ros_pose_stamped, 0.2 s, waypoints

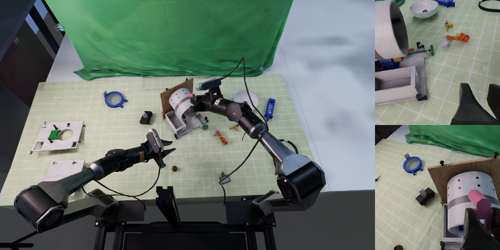R 361 -39 255, 60 59 -55, 57 -79 -23, 19. L 210 57 142, 43 -76 -49, -90 -42 -13, 23. Camera -136 -10 934, 49 0 -87, 1 -100 0
right_pose: {position: {x: 0.3614, y: -0.0393, z: 0.2547}, orientation: {x: -0.852, y: -0.216, z: -0.411, w: 0.241}}
right_gripper: {position: 0.0189}
left_pose: {position: {x: 0.2096, y: 0.0567, z: 0.1425}, orientation: {x: 0.711, y: -0.489, z: 0.454, w: 0.220}}
left_gripper: {position: 0.0234}

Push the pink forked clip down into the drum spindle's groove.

right_pose: {position: {x: 0.3926, y: -0.0431, z: 0.2707}, orientation: {x: -0.831, y: -0.204, z: -0.474, w: 0.210}}
right_gripper: {position: 0.0049}
left_pose: {position: {x: 0.2097, y: 0.0566, z: 0.1426}, orientation: {x: 0.711, y: -0.490, z: 0.454, w: 0.220}}
left_gripper: {position: 0.0226}
